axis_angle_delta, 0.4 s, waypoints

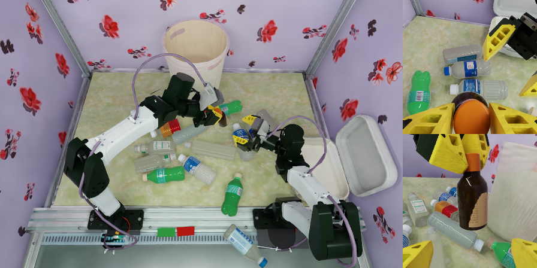R 272 -153 208, 53 85 -8, 83 -50 24, 66. L 308 -66 259, 20 -84 -51, -97 -23 0, 27. Camera -165 0 946, 49 -1 -87, -1 -100 1

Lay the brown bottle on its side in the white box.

right position: 3.6 4.7 0.0; rotation: 0.23 -0.60 -0.77 1.7; gripper: 6.6
left position: 0.0 0.0 0.0; gripper: 0.0
